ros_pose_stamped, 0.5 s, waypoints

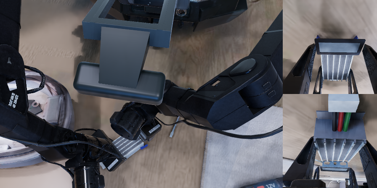R 283 -70 25, -30 28 -91, -69 -73 0, 57. L 210 -2 53, 0 0 -100, 68 73 0, 64. Camera 518 42 758, -51 -8 -86, -16 99 0
right_pose: {position: {x: 0.2826, y: -0.0696, z: 0.0246}, orientation: {x: -0.909, y: 0.361, z: 0.195, w: 0.077}}
right_gripper: {position: 0.0570}
left_pose: {position: {x: 0.2104, y: -0.0020, z: 0.0533}, orientation: {x: 0.367, y: 0.930, z: 0.000, w: 0.002}}
left_gripper: {position: 0.0637}

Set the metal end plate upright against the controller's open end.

right_pose: {position: {x: 0.2825, y: -0.0706, z: 0.0236}, orientation: {x: -0.909, y: 0.360, z: 0.194, w: 0.075}}
right_gripper: {position: 0.0163}
left_pose: {position: {x: 0.2191, y: -0.0091, z: 0.0553}, orientation: {x: 0.367, y: 0.930, z: 0.000, w: 0.002}}
left_gripper: {position: 0.0601}
